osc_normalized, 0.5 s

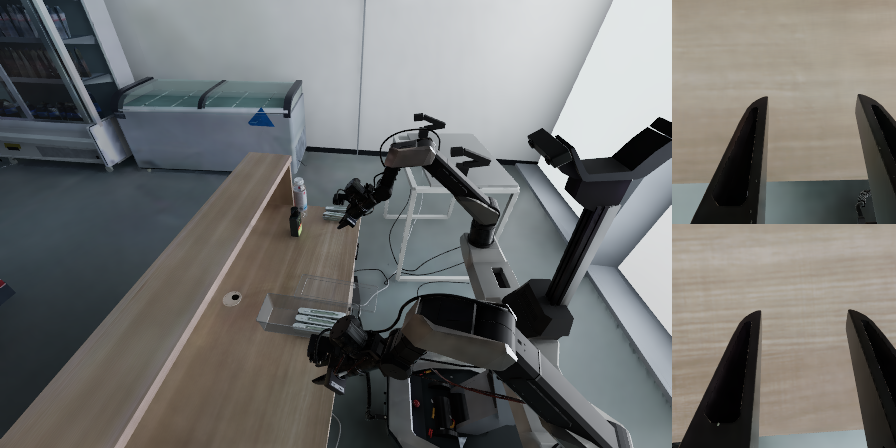R 503 -405 104, 63 -6 -77, -10 -99 0, 31. L 500 204 136, 71 -4 -70, -6 -100 0, 33. Camera 422 538 864, 8 -78 -62, -99 -11 0

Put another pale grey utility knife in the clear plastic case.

[0.009, -0.450, 0.025, 0.002, -0.018, -0.015, 0.40, 0.000, 0.000, 0.000, 0.000, 0.000, 0.000, 0.36]
